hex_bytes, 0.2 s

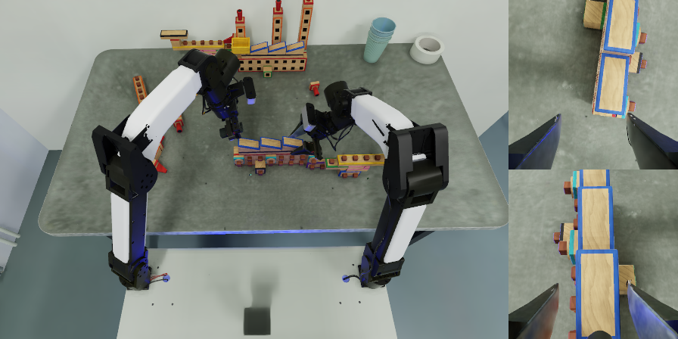R 104 730 479, -69 72 -3, -2 3 100, 53. L -59 668 495, 27 96 5, 16 0 -99, 53. Camera 823, -1 88 48, 100 1 0

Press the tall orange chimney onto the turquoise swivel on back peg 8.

87C7FB6EC7ED8037F662D76B75281E88C83F71163E
